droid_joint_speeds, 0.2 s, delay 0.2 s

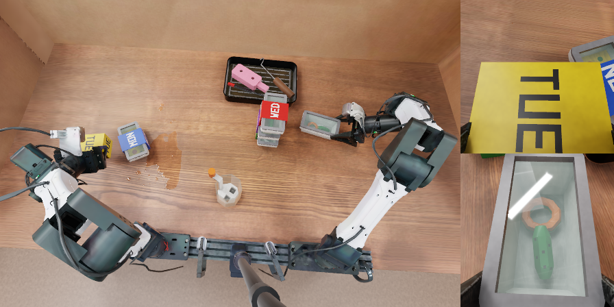R joints -25 136 102 -69 -48 -108, 413 -316 52, 18 74 -65, 97 -25 -1, 71. L joints 57 80 43 -20 36 38, 257 464 116, 72 4 -69, 12 -99 6, 81. Camera -19 39 858, 37 1 -93, 6 -100 1

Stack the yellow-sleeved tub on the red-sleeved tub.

[-0.11, -0.52, -0.55, 0.43, -0.06, 0.56, 0.68, -0.04, 0.03, 0.63, -1.18, 0.29, 0.76, 0.58]
